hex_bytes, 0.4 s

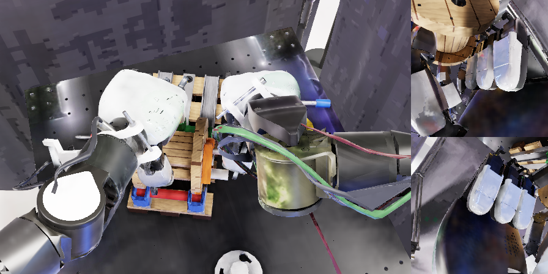R 41 589 306, -48 87 -5, -10 -11 -99, 11, tips 33 87 68, 33 51 73, 25 75 6, 39 75 -6, 52 74 -22. L -55 581 315, 37 92 13, 10 -18 98, 53, tips 22 -108 72, 21 -29 74, 23 -72 9, 39 -70 -3, 56 -67 -12. Camera 698, 0 87 49, 100 0 0

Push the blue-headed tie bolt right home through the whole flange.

80481A8018567F67C0FFF8008008008008008008008008008008008008008008007FC7FA8037FC7F78005E0800800800800800800800800800800800800800800800
